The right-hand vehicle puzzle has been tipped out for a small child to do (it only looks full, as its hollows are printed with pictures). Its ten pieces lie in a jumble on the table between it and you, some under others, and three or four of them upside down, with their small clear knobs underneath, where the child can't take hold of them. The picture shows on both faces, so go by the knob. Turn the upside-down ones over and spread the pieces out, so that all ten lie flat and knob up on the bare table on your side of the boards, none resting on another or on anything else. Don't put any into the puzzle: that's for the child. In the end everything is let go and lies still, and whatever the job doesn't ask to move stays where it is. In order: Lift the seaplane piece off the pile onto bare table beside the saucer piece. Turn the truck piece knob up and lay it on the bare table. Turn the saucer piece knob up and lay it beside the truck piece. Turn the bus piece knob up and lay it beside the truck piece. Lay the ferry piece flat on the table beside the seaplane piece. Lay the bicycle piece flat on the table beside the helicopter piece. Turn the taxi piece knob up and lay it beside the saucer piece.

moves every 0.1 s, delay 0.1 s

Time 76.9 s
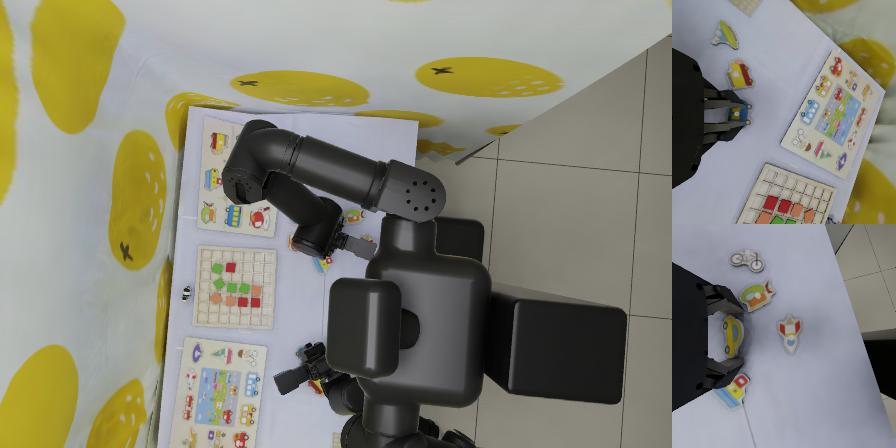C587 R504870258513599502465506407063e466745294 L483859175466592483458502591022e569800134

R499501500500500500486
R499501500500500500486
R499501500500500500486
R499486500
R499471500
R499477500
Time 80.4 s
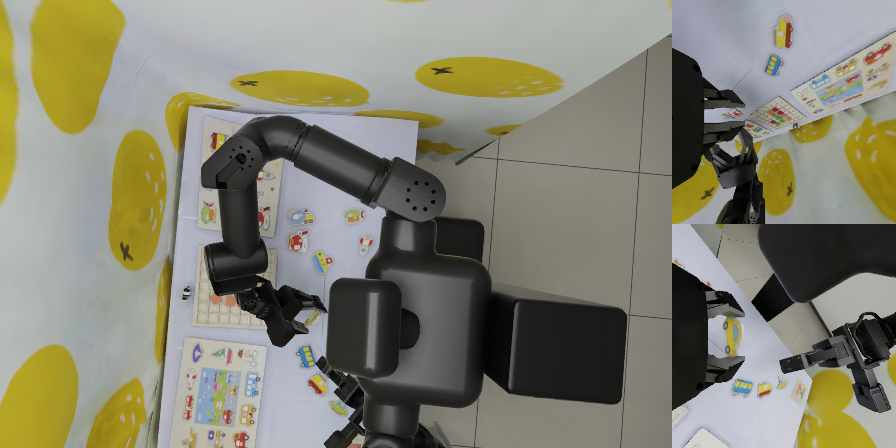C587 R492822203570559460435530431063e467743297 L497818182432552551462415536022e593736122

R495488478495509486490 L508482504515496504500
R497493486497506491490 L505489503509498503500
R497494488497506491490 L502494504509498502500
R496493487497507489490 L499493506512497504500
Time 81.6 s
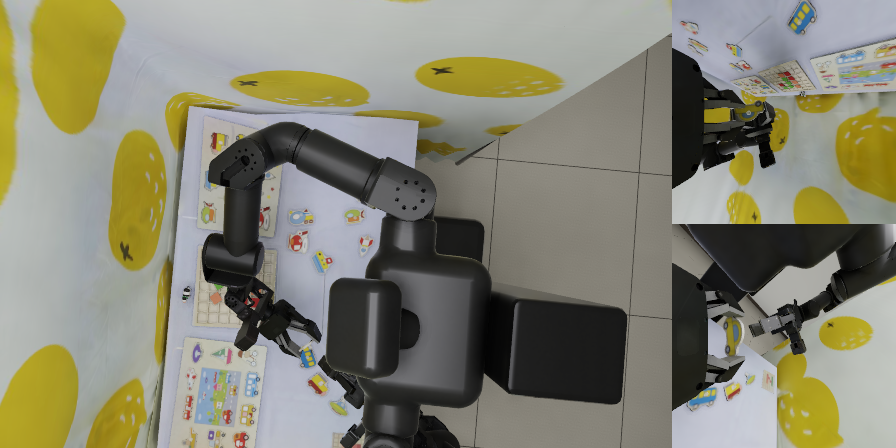C587 R490814191573524436434549443063e469757297 L497810186421517559474404493022e592740121

R499499498
R498500499
hold
hold
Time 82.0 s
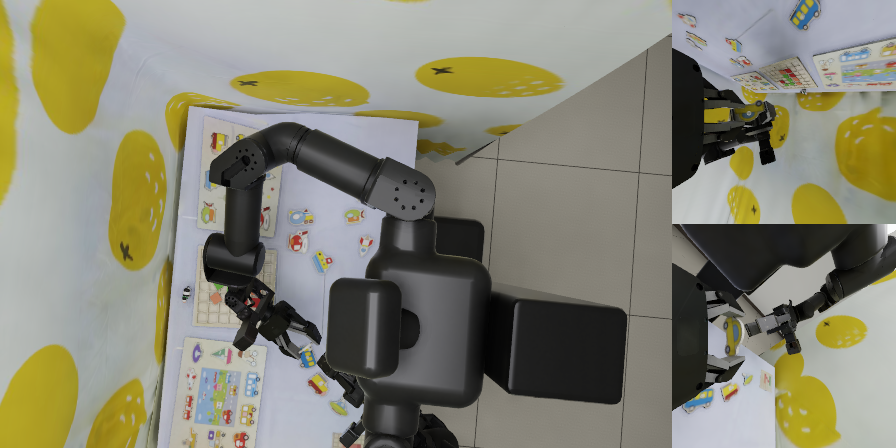C587 R490814190573523435434550443063e469758297 L496810186421514559475404490022e592744121

L493503501
L488505502
L488504503
L490503503
L492502503501499501500
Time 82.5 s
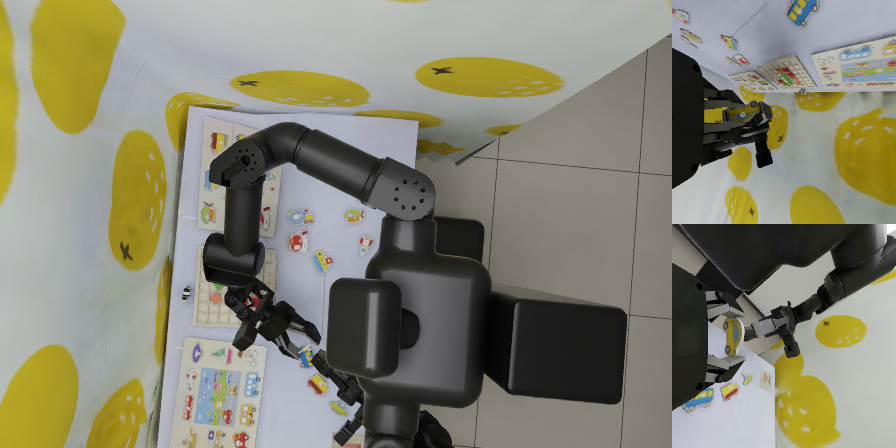C587 R490814190572523435434550444063e469758297 L493812187421514559475404490022e592748121

L493502503
L493502503
L493502503
L493501503
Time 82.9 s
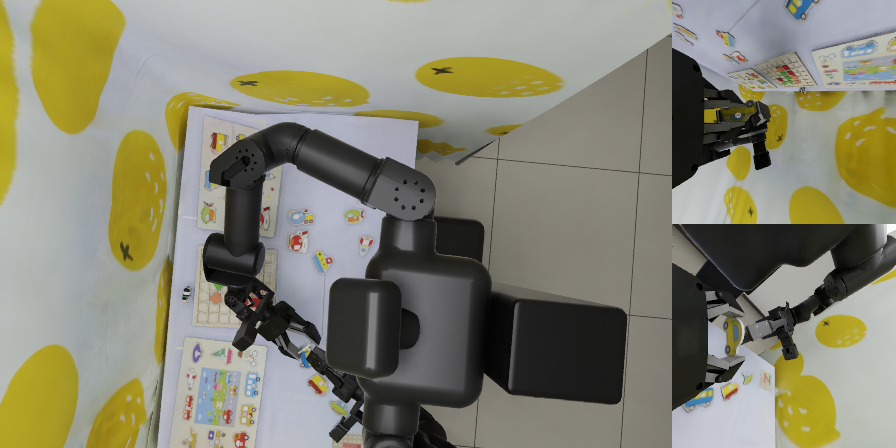C587 R490814190572523435434550444063e469758297 L490813189420513559476404489022e592753121

L494501502
L497501501500500500478
L499501500500500500478
L500501499500500500488
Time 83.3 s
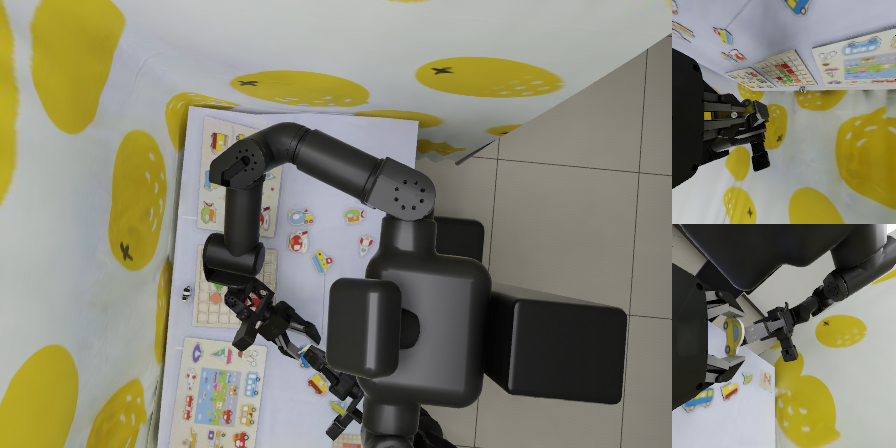C587 R490814190572523435434550444063e469758297 L488813189420513559476404489007e592755121

L500500499500500500495
L500500500499500500495
L500500500499500500495
hold
hold
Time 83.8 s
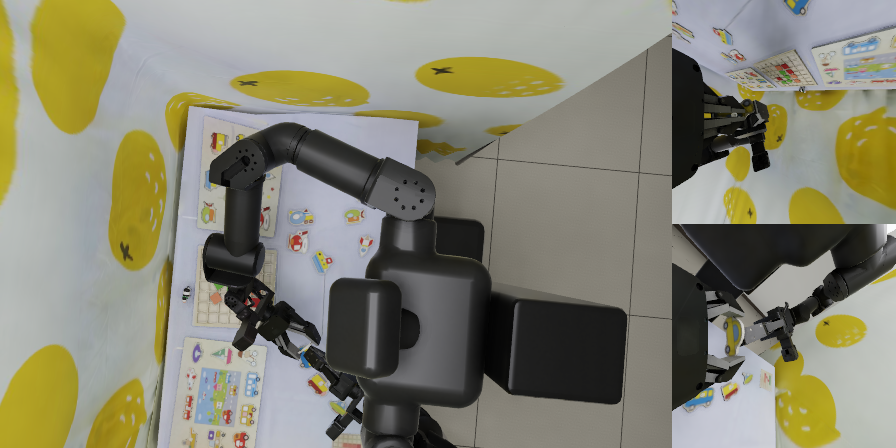C587 R490814190572523435434550444063e469758297 L488813189420513559476403489007e592755121

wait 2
R500500500500500500519
R500500500500500500519
R500500500500500500515
R500500500500500500505
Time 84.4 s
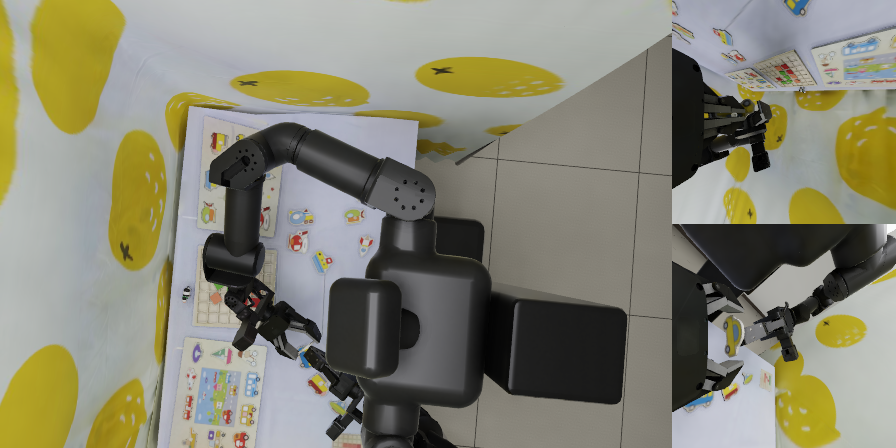C587 R490814190572523435434550444077e469758297 L488813189420513559476403489007e592754122

hold
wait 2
R492498509 L509501492
R484496517 L518502483
R481500520502501502500 L521513477496500495495
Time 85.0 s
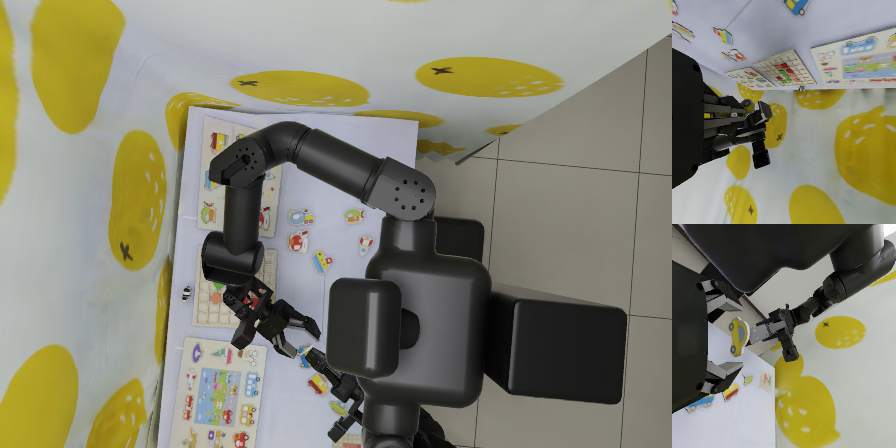C587 R488813192573522435434550443080e470757298 L490812187420512558477403489007e592752121

R486503520503500504500 L519521475492500492495
R491503516503499504500 L514518479492500494495
R493504515504500504500 L513520479491500493495
R494505517505500504500 L513523476490500491495
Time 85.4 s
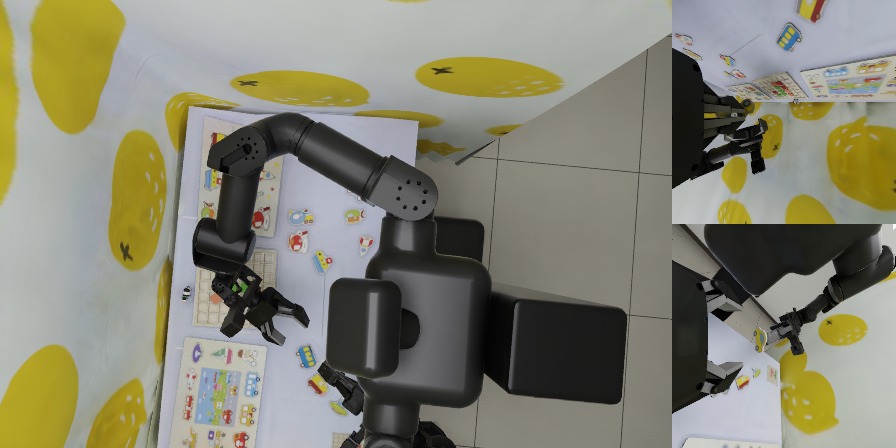C587 R482814199571528436432548445080e470754302 L497819179421524557469405498007e591743119

R494505516504500504500 L512521478491500492495
R494504515504499505500 L512521478490500492495
R494505517505499505500 L513523476489500491495
R495503514504500504500 L510518480491500493495
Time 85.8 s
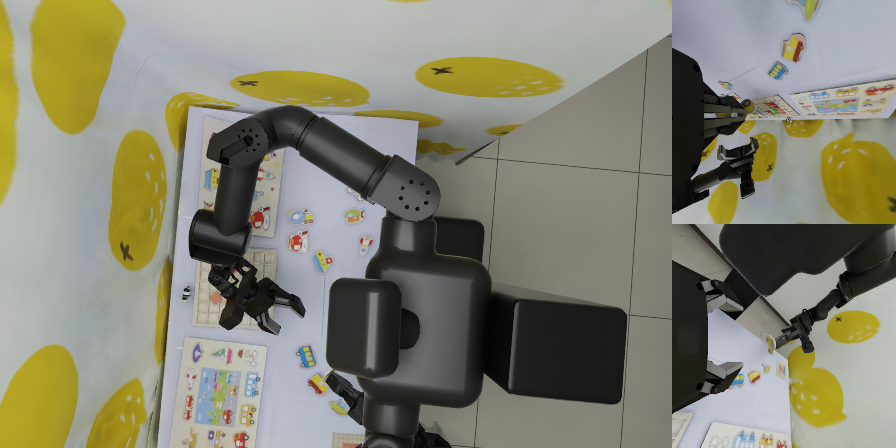C587 R479816205569536438429547448080e471750305 L502828170425541552458410511007e591737119

R495504514504500505500 L510518480490500493495e503493505
R494505517506499506500 L513522476487499490495e504493507
R495503513504500504500 L510516482491499493495
R495503512504500504500 L508515483491500493495
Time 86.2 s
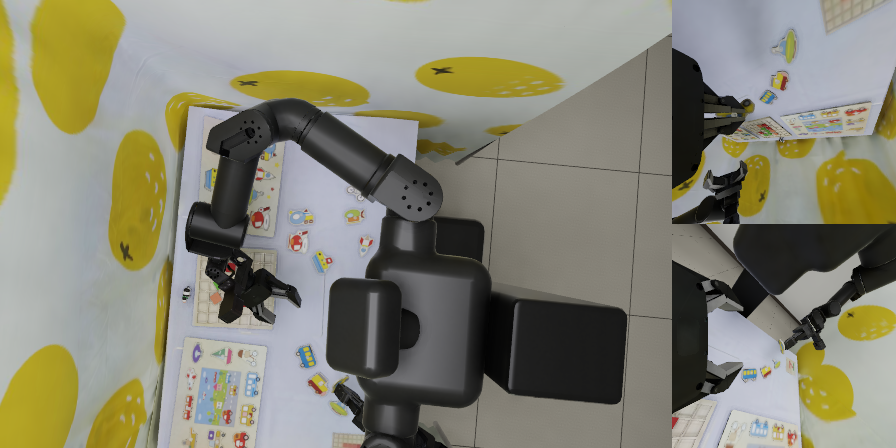C587 R477817210567545440426545451080e472746308 L506836162431557544447418524007e592734120

R495506515506499506500 L511521477488500490495
R493505517506499507500 L512521476486500489495
R493504516506500507500 L512520477486500489495
R494504515506500507500 L510517480486499490495
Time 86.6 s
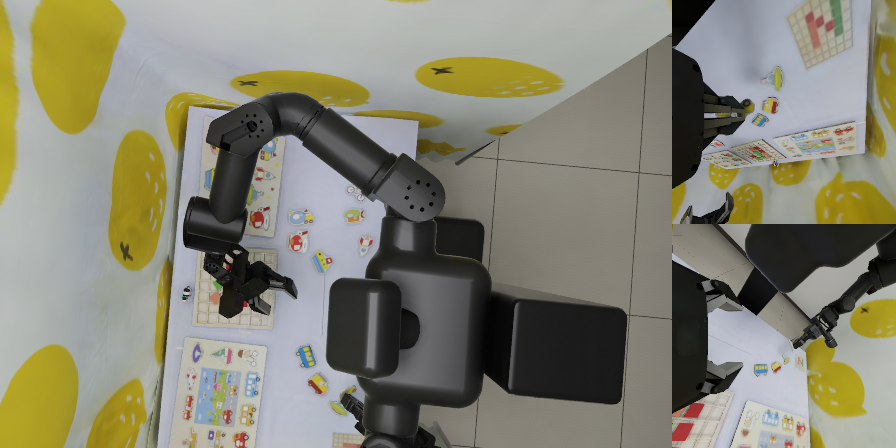C587 R473819217562556445421542454080e474741310 L512845152443576531434435539007e592734121

R495503514506499507500 L508516481486499490495
R495504514507500507500 L507515485487500489495
R495503513507500507500 L506514486487500490495
R496503512506499507500 L504512488487500490495
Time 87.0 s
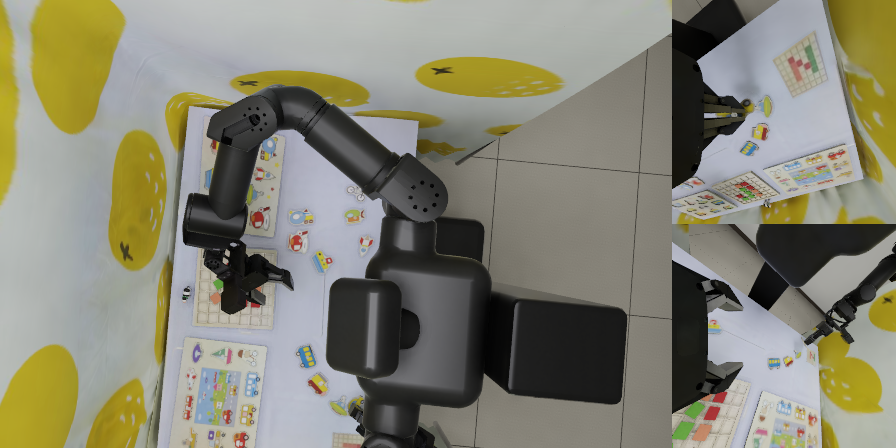C587 R471820221557565450418538457080e475737312 L516851144455588515426454549007e593736122

R497503510505499506500 L503510490488499490495
R499502506504500504500 L499505496493500495495
R499501506504500504500 L500505497493500495495
R498502506504499504500 L503506494491500493495
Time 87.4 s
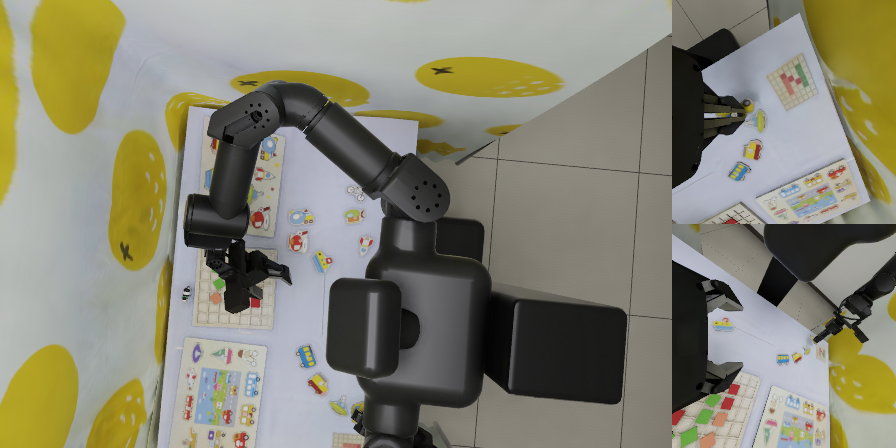C587 R470821225551573454415534459080e475733313 L519855140467594500421473555007e593741122

R498502506504499504500 L499504497493500495495
R499502505504500504500 L500504497492500494495
R500502504505500505500 L500505497491500493495
R500502504504499505500 L499504499492500494495
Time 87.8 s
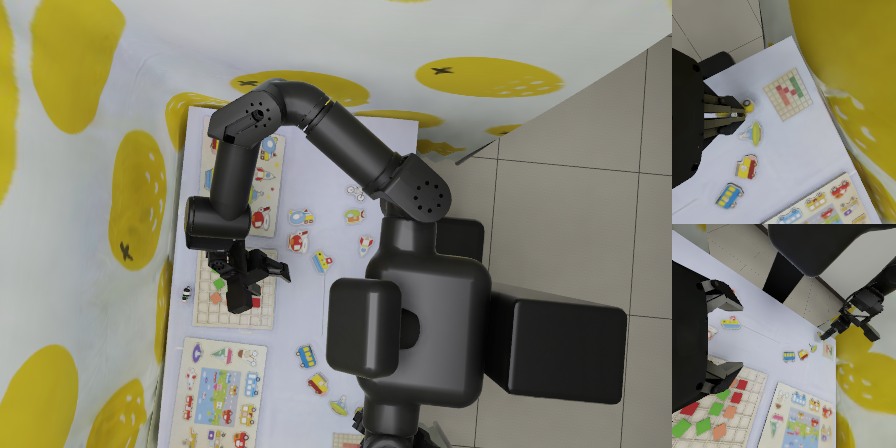C587 R468822227546579459413531462080e476730312 L521858137479597485419492558007e593748123

R500501504503499503500 L499504499494500496495
R499502506503500503500 L500504498495500496495
R500502504 L500503499497500498495
R501501502 L498502501
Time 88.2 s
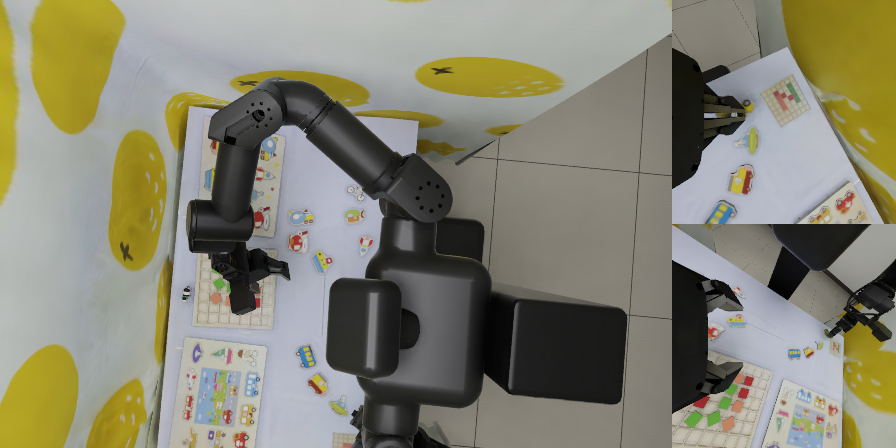C587 R468822228543582462412528462080e476728312 L521858135484596477419500558007e593753124

hold
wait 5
L500510500499499499495
L500519500
L500519501
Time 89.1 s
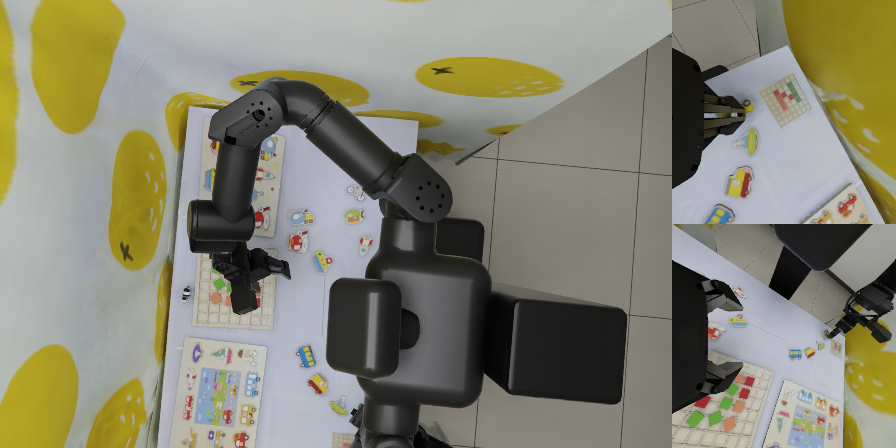C587 R468822228543582462412528462080e476727312 L521863136485596476418502557007e593757125

L500515501
L500508500499501500517
L499502500499501500517
L500500501500500500513
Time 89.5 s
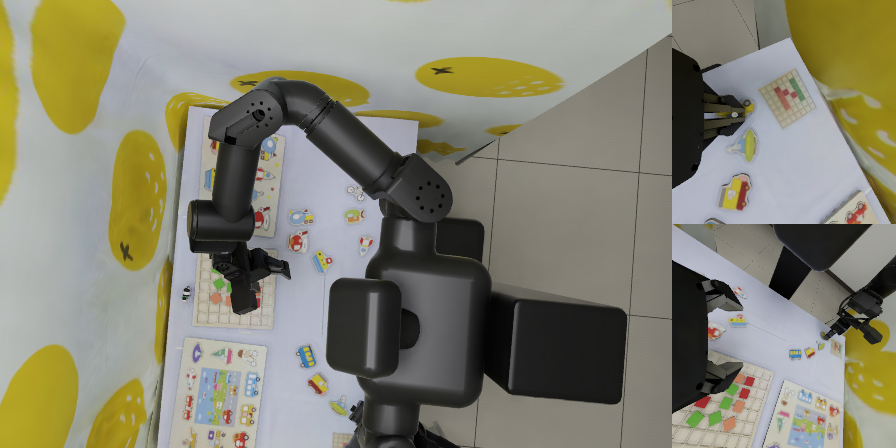C587 R468822228543582462412528462080e476727312 L520866136485596476418502558019e592761126

hold
hold
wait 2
L500488500
L500476500
